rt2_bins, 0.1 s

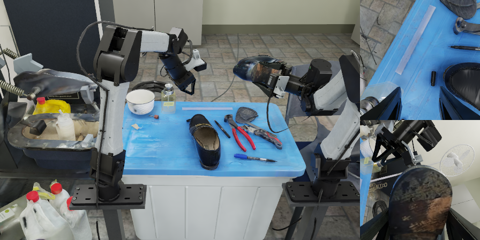R 311 -164 241, 53 84 9, 17 -21 96, 64. L 402 67 138, 31 -40 -86, -88 -47 -10, 45. Camera -613 120 702, 82 -2 -57, -2 -100 0

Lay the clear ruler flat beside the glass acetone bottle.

0 128 128 128 128 128 128 192 120 138 132 126 124 153 150
